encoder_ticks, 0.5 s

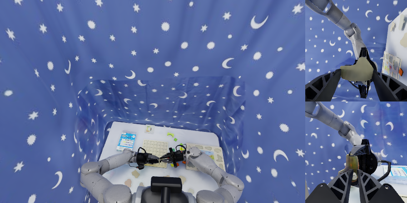R joints -54 -41 21 -85 61 -22 68, 297 -7 160, -23 97 6, 97 24 -9, 10. L joints 40 -38 6 -85 66 -41 62, 295 13 169, -13 -98 17, -6 -16 -98, 50. Camera -58 62 1242, 64 2 -77, 5 -100 2
1436,1580,2292,1082,2747,1800,2822,10,2508,1616,2113,1078,2797,1582,2759,50

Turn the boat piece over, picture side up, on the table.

1436,1579,2292,1084,2746,1799,2824,3,2508,1616,2113,1078,2797,1582,2760,69
